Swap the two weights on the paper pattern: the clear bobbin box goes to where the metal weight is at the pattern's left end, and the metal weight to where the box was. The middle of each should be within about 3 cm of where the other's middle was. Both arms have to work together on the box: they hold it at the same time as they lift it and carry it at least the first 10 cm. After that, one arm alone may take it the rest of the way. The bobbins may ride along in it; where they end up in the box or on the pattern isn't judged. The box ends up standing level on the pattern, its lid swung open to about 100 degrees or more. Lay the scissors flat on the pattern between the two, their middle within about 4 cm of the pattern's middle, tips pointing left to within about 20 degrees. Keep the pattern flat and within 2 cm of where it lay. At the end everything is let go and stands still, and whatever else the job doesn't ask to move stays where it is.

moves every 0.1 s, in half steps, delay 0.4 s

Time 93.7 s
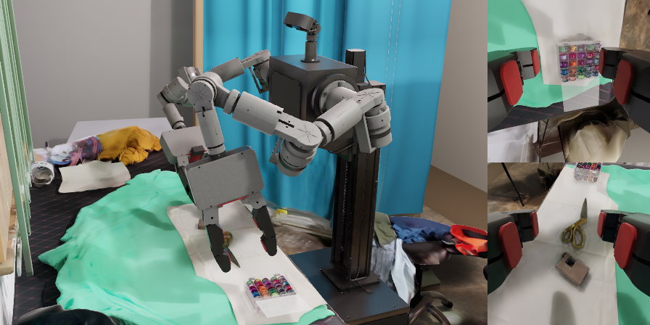C520 R476683658544556430415500447106e451631798 L501684560525597499595476520106e536604562

done
